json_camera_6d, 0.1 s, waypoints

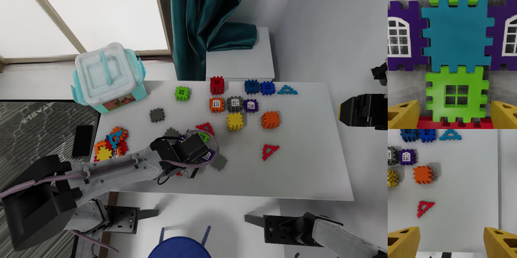R 375 -37 450, 4 -7 100, 100 4 -3, 55. L -31 114 708, 14 15 98, 86 47 -20, 60. Camera 719, -4 -36 -93
{"right": {"position": [0.375, -0.037, 0.450], "rotation": [0.038, -0.996, -0.076, 0.999, 0.040, -0.033], "gripper": 0.055}, "left": {"position": [-0.031, 0.114, 0.708], "rotation": [0.488, -0.870, 0.066, 0.862, 0.468, -0.196], "gripper": 0.060}}

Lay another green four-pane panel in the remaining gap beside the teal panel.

{"right": {"position": [0.375, -0.037, 0.450], "rotation": [0.037, -0.997, -0.073, 0.998, 0.040, -0.041], "gripper": 0.056}, "left": {"position": [-0.027, 0.084, 0.657], "rotation": [0.482, -0.875, 0.038, 0.860, 0.464, -0.213], "gripper": 0.060}}
